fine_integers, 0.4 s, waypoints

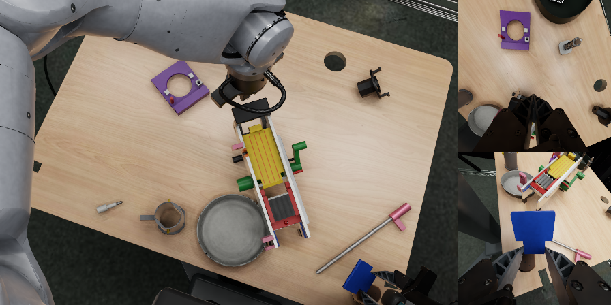R 188 -203 90, 31 51 -81, 94 -26 20, 34. L 430 103 134, 0 0 -100, 87 -50 0, 0. Camera 93 23 937, 27 9 -96, 33 -95 0
18790,-20259,8964,-21774,-17629,-8628,3391,43019,10343,13388,-27181,-15707,-50,0

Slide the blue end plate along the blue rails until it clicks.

16929,-18658,8883,-25616,-12882,-7004,0,43032,10320,13403,-27182,-15699,-51,0
